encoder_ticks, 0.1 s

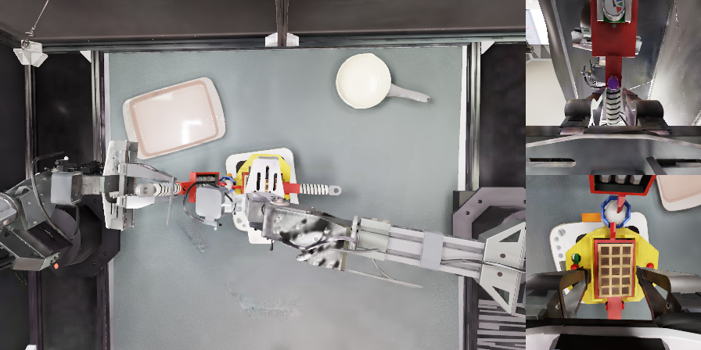R joints -8 27 -12 -7 63 -3, 101 39 115, 11 20 -97, 99 -5 10, 54. L joints 54 -9 73 -124 84 156, 112 183 249, -6 -97 22, 100 -6 -1, 19. Camera 149 -1 773, -3 6 -100, 0 -100 -6
1951,2355,1913,1973,2761,2010,54,2661,1944,2877,642,3004,3822,19

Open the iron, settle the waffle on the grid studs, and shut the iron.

1951,2288,1979,1970,2720,2059,55,2661,1944,2877,642,3004,3822,13
